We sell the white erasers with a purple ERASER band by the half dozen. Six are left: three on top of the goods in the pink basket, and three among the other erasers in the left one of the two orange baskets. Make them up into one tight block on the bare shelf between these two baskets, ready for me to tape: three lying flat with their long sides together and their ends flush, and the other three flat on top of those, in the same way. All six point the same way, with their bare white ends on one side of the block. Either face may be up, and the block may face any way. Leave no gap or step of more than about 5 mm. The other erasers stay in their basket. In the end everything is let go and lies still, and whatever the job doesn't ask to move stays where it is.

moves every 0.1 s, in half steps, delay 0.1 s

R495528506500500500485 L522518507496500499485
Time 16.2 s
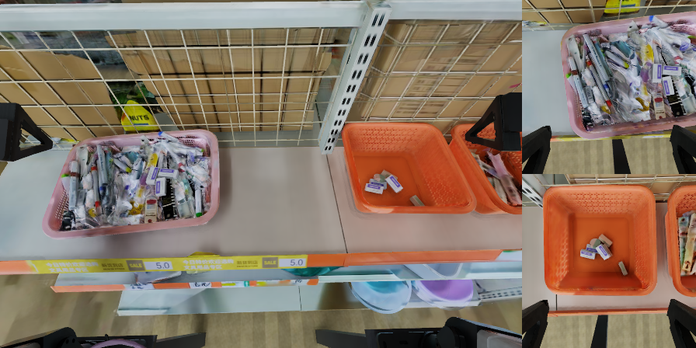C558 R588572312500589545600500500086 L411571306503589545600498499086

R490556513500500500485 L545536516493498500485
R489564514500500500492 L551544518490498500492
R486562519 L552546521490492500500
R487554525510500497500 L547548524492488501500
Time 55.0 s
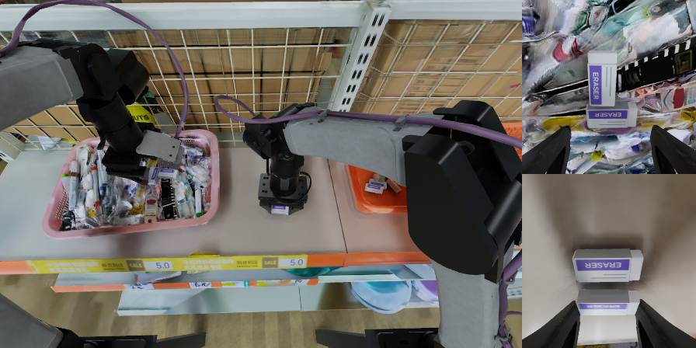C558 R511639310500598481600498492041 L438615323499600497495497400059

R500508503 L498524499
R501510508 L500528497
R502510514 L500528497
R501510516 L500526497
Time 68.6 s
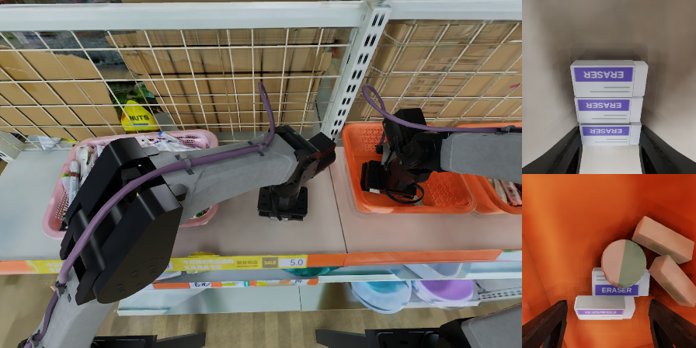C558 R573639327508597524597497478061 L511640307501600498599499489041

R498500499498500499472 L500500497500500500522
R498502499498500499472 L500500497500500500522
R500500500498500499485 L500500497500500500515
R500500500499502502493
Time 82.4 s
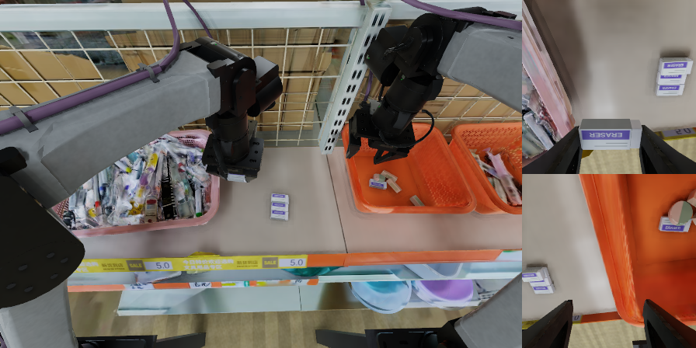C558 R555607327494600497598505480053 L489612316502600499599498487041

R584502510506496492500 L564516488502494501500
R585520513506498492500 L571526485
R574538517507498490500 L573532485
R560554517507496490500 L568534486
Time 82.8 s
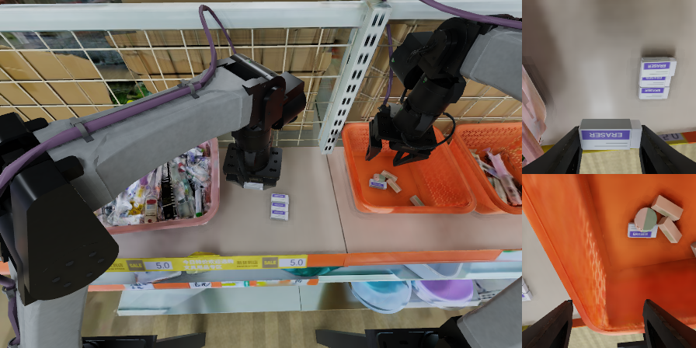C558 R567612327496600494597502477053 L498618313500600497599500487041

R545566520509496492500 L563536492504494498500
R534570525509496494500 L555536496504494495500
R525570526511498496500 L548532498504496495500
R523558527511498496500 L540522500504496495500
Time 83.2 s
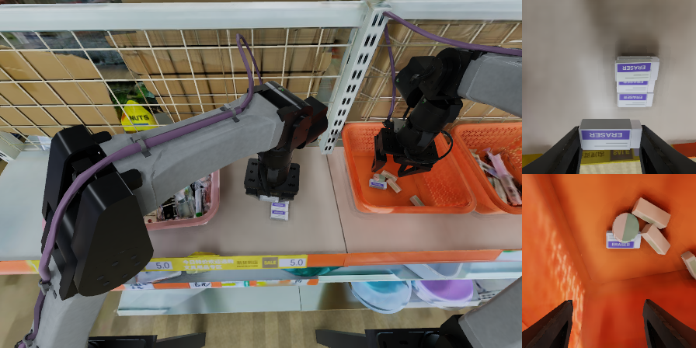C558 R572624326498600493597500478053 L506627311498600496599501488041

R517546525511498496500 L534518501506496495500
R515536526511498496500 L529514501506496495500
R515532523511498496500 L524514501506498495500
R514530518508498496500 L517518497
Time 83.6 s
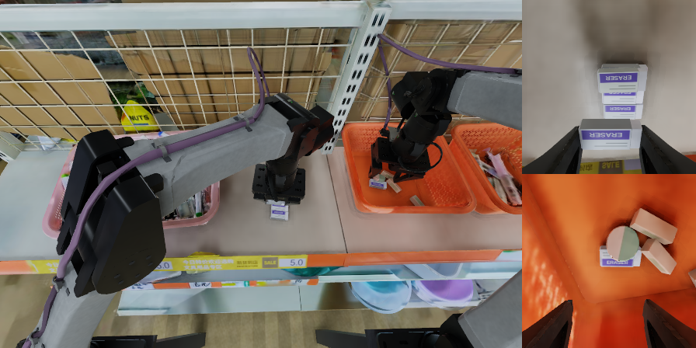C558 R573629327499600495597500478053 L509629312501600498599499488041

R514526515508498496500 L511520496
R514522515508498496500 L509520494
R514522515506498495500 L512518494
R514522515506498495500 L512518494
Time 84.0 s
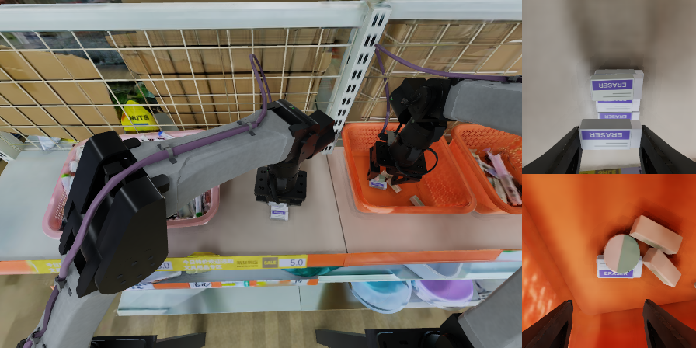C558 R573632328499600496597500477053 L510631312501600498599499488041

R513520512505498496500 L510516493
R512514511505498496500 L508512493
R510508510505498496500 L505506494500498500490
R510506510505498496500 L506502495
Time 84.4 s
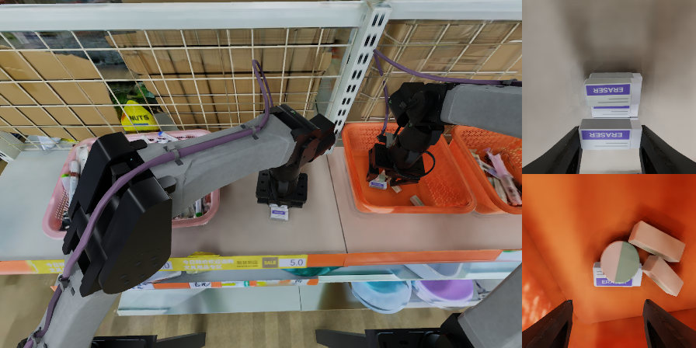C558 R574634328499600497597500477053 L510633312501600498599499488041

R508506509 L505502494500498500504
R510504507 L505502494
R508504509 L505502494
R510504507 L505502494
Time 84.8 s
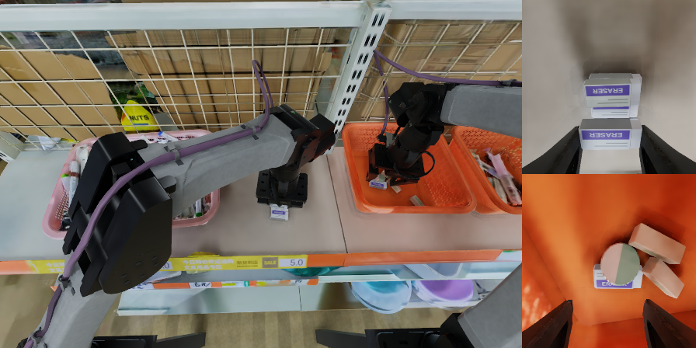C558 R574634329499600497597500477053 L510633312501600499599499488041

R510504507 L505502494
R510504507 L505502494
R510504507 L504502495
R510504507 L505502494
R508504506 L504502495
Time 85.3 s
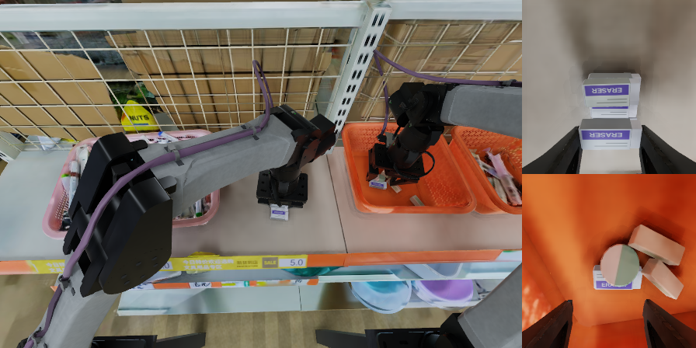C558 R574634329499600498597500478053 L511633312501600499599499489041

R505502504 L502502497
hold
hold
hold
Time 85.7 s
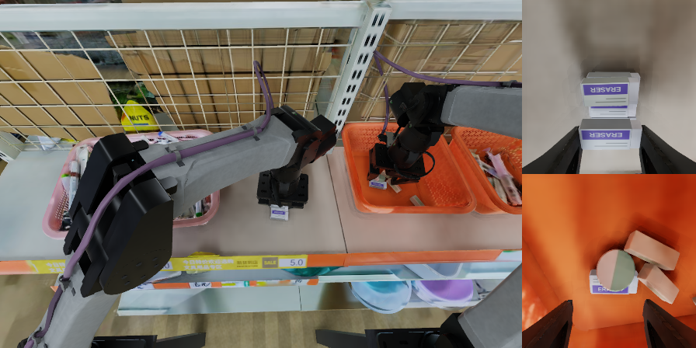C558 R575635329501600499598499478053 L511633311501600498599499489041

hold
R500504497510500497500
R500508493522500494500
R500504493533500492500
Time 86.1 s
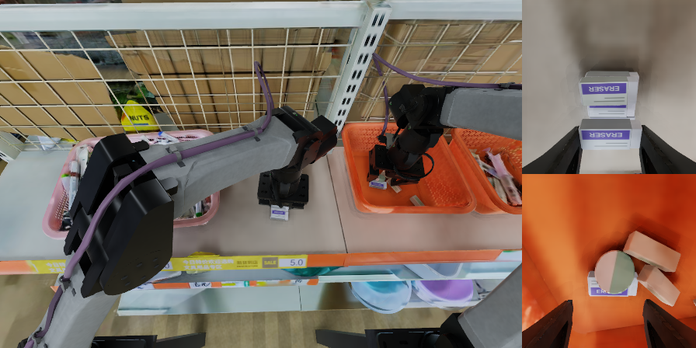C558 R576638327502600498598498478053 L511633311501600499599499489041

R500484510548502493500 L498500499499500502490
R497474530556500492500 L498500499499500502504
R494476535559502491500
R496484539545502493500 L500506500
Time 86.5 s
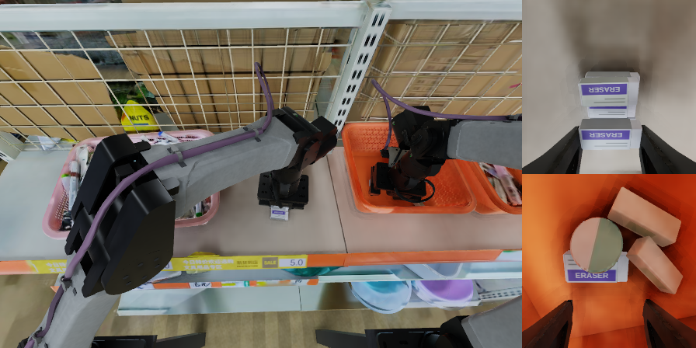C558 R576641321507599516598497479053 L511634311501600498599499489041

R495486544534502498500 L500512500500498500490
R496486549526504499500 L500518500500498500504
R496488539519502501500 L500520500
R497496528512502501500 L502516501
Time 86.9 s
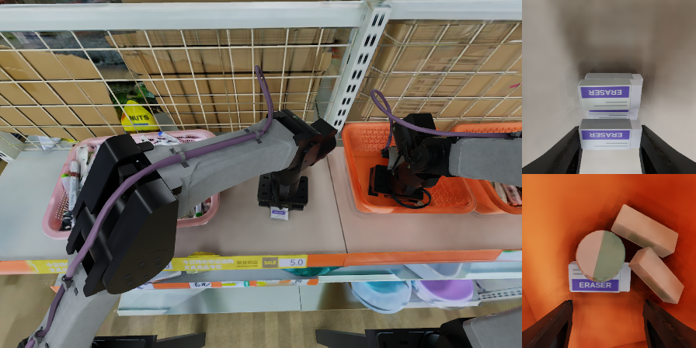C558 R577640325508597525598498478053 L511636311500600498599500490041

R498502523509502502500 L502508504
R499504522507502500500 L501506508501500498490
R498502523506502502500 L502506511501500498504
R497498520 L502504511
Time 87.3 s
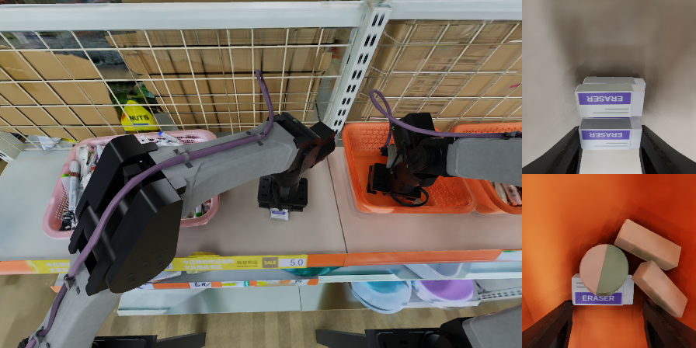C558 R576641327508596526598498478053 L511637311500600498599499490041

R497498518 L503502510
R495498516 L504496508501502498490
R495498516 L504496508501502498504
R495498516 L504496508
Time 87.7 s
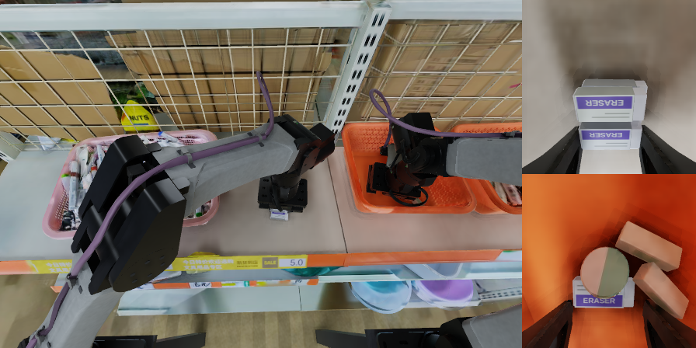C558 R576641328508596527598498478053 L511638311500600497599500490041

R497498515 L504496508
R498498509 L504496508
R498498506 L502496507
R498498506 L499496504
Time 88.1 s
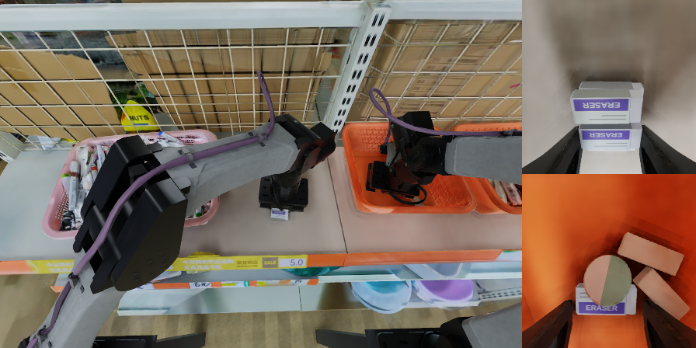C558 R576641328508596527598499478053 L511638311500600498599499490041

R496498505 L499496504
R496498505 L499496504501500498490
R496498505 L499496504
R498498506 L499496504501500498504
R499498504 L499496504
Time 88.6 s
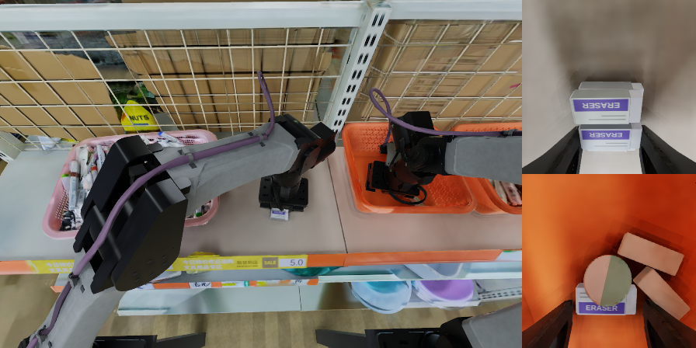C558 R576641329508596527598499478053 L511638311500600498599499490041

R499498504 L499496504
R499498504 L499496504
R498498503 L499496504
R498498503 L499496504
R498498503 L498496503
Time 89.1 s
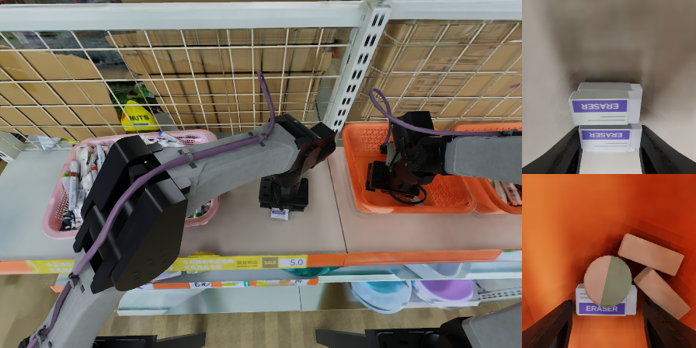C558 R576641329508596527598499478053 L511638312501600498599499490041

R498498503 L498496503
R498498503502502501481 L498496503500500500521
R498498503500500500481 L499496502500500500521
R500498503500500500490 L498496503500500500514
R502498501500500500493 L499496502
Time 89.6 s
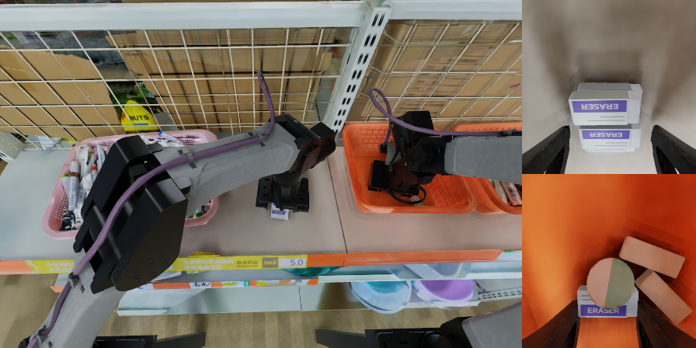C558 R576641329507596528597499478041 L511638312501600498599499490061

R502498501500500500493 L498496503
R500498500500500500493 L498496503
R498496493 L501466506505500496500
R495494486 L504436508510500490500
R496492485 L504432508510500490500
R498494476 L502414507510500490500
R495494469 L496408505508500493500
R495494469 L480404503504496495500
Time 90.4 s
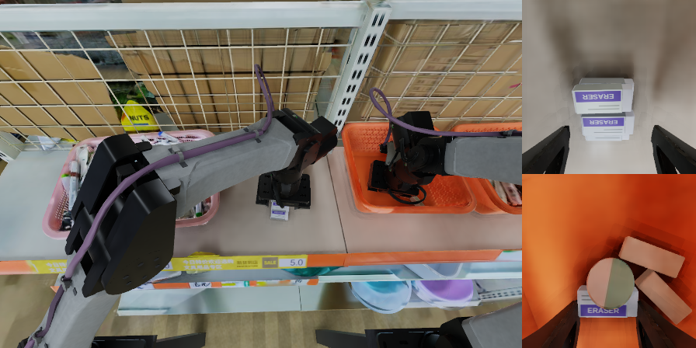C558 R576641329507595529597500477041 L512633312503600500599497490061

R495492474 L466400502504492495500
R496470485503500500490 L447402498502488497500
R496448489510500500490 L438404496502484497500
R493418490510498500490 L432420492500484500500
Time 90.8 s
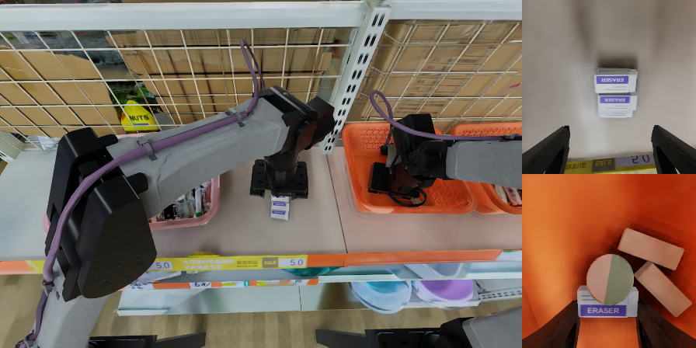C558 R576640327507595529597499477041 L507621314505600502600495494061

R489398494510498500490 L430436488499482502500
R489406494506498499490 L442454487498486503500
R488404496 L445458487499486502500
R488402489501496498490 L448456489500486500500
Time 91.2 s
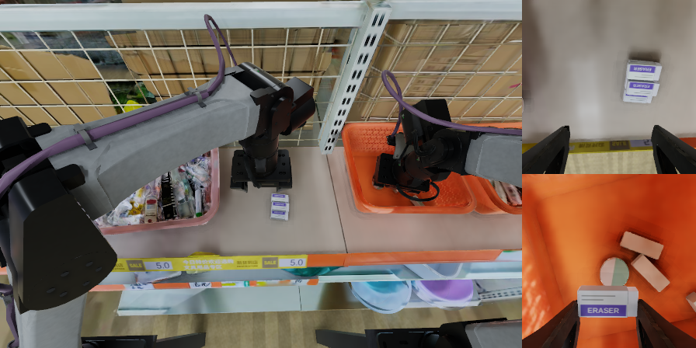C558 R574627327507594532598501478041 L498616313504600501600496501061

R489394484 L444452488500486500500
R479390482501496498490 L442448492501486498500
R468392476500496497490 L443450490501486498500
R461402471 L442454487500486500500
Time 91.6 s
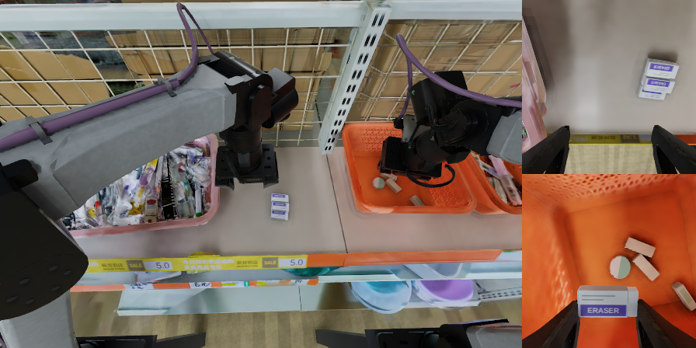C558 R571614328506594533598501480041 L491611313503600501600496507061

R446422465497496498490 L445456487500486500500
R437440461 L442456487500486500500
R429452458498498499490 L442458487500486500500
R428466459 L441456486500486500500
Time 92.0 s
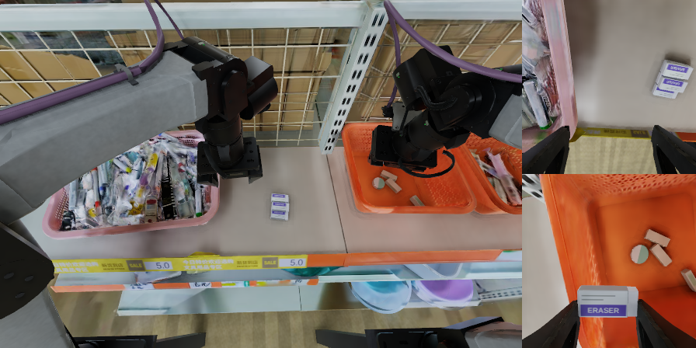C558 R559607324505595530599500486041 L483608313503600501599497513061

R431476466503504500490 L442458484500486500500
R429486468504504498490 L443458483499486502500
R430496471 L443460483499486502500
R430504473504504498490 L442460484499486502500
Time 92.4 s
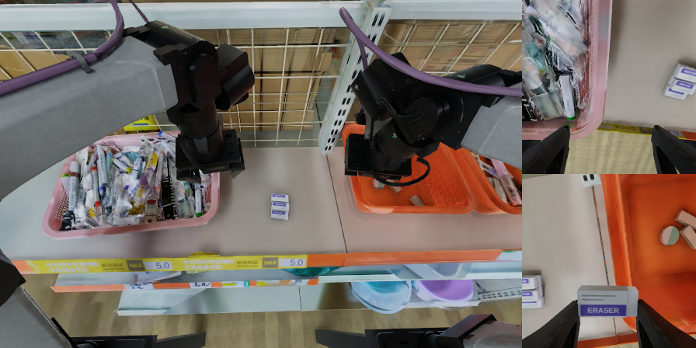C558 R546607318504595530599499488041 L476603313503600501598497519061

R433512476 L440462483500488500500
R435518477503504500490 L439462482500488500500
R432522477504504501490 L440464480500488500500
R434526478504504501490 L441464482500490500500
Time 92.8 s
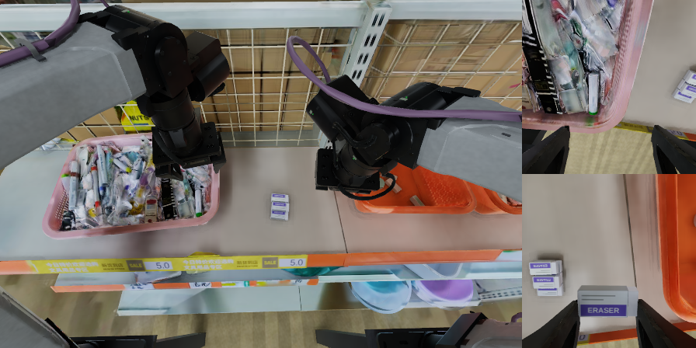C558 R532612313504596528600498490041 L466599313503600501596497528061

R435530477506504499490 L444468481499490502500
R438536476506504499490 L444472481499492502500
R438538476506504499490 L444476481499492502500
R444544478504502501490 L447486481499492502500
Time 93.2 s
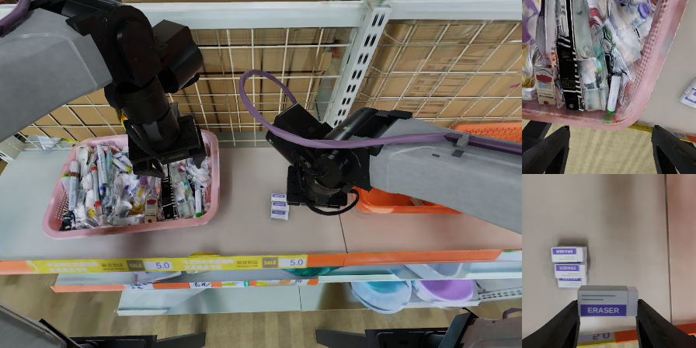C558 R521618309504596528600498492041 L460597313503600500594498533061

R453546480 L454492481499494502500
R463542485 L463498483499496502500
R474532488504502498490 L472496487
R485526494 L480498490503498500500
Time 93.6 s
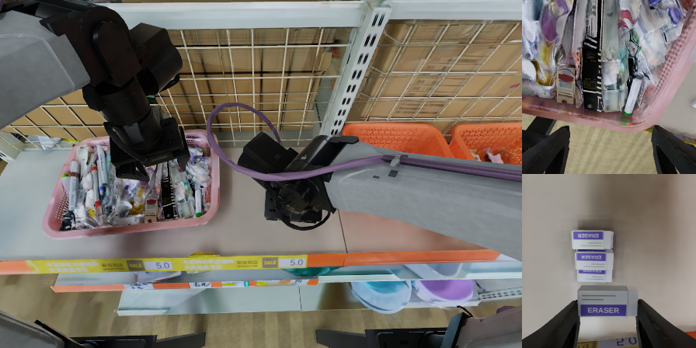C558 R513626306503596527600499492041 L454599311501600497593500537061

R492524497 L488498493
R497522498 L492500494
R501520496 L494498498
R501516496 L494496498
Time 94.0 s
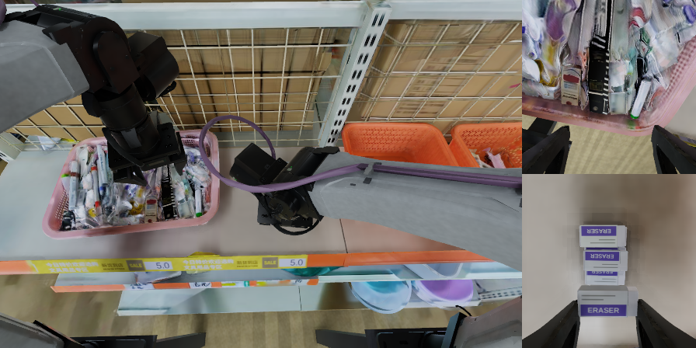C558 R511631305503596527600499492041 L453601311501600497593500537061

R502514494 L494494498
R501514496 L492496497
R502516494 L492494497
R504512495 L492492497
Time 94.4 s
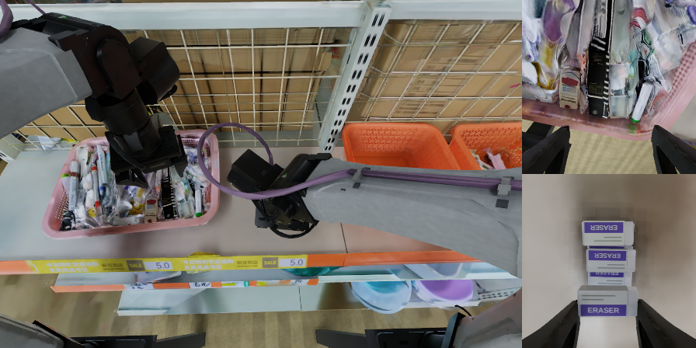C558 R510634305503596528600499492041 L452603311501600497593500538061

R508506496 L495488496
R510500497 L495486496
R511498496 L495486496
R511498496 L496486495
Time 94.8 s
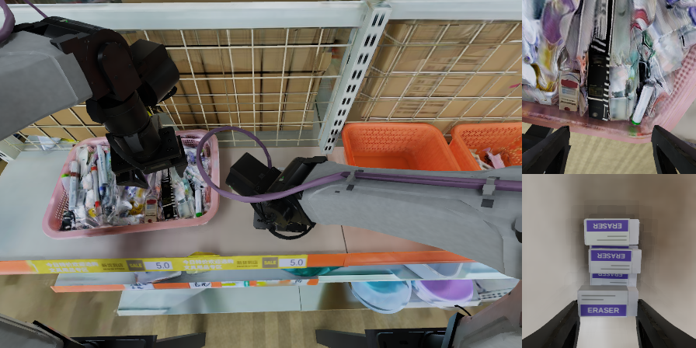C558 R509634305503596528600500492041 L452603311501600497593500537061

R511498496 L495486494
R511498496 L495486494
R511498496 L495486494
R511498496 L495486494
R511498496 L495486494
R511498496 L495486496
R511498496 L497490498
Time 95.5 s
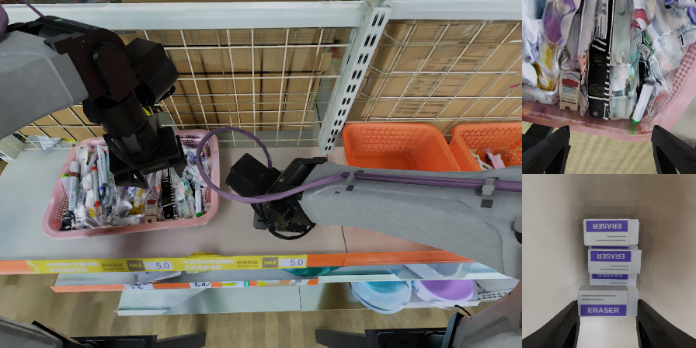C558 R510635305504596528600499492041 L452602311502600498593499537061

R507496498 L497492498
R504494501 L497492498
R502492501 L497492498
R500492500 L497492498
